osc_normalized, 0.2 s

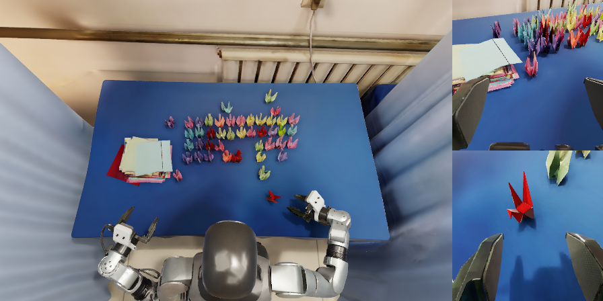R 236 -225 80, 39 76 -52, 80 -56 -22, 50. L 150 284 182, 90 -33 -27, -34 -94 2, 82. Camera 64 28 1048, 35 0 -94, 5 -100 2

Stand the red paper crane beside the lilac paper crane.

[-0.001, 0.038, -0.026, 0.020, -0.002, 0.075, -0.21, 0.000, 0.000, 0.000, 0.000, 0.000, 0.000, -1.00]
